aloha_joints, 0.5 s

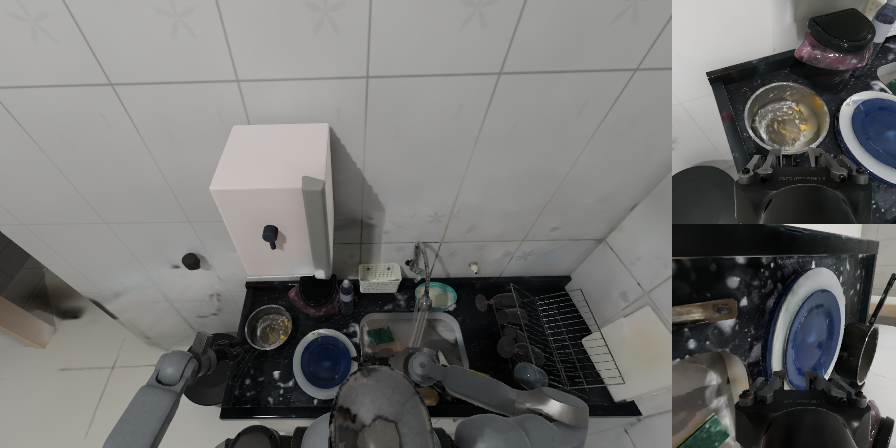R joints -38 36 -44 117 -60 9 -23, 334 12 65, 30 71 -63, 6 65 76, 26. L joints 155 -27 -97 -118 -64 34 25, 353 404 176, 53 -33 -78, -42 -90 9, 35. Camera -67 41 1305, 65 3 -76, 1 -100 -3
[2.709, -0.474, -1.700, -2.060, -1.110, 0.596, 0.430, 0.35, -0.664, 0.626, -0.775, 2.042, -1.045, 0.150, -0.409, 0.26]

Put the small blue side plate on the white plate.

[2.709, -0.474, -1.700, -2.060, -1.110, 0.596, 0.430, 0.35, -0.657, 0.542, -0.753, 2.119, -1.004, 0.163, -0.418, 0.26]
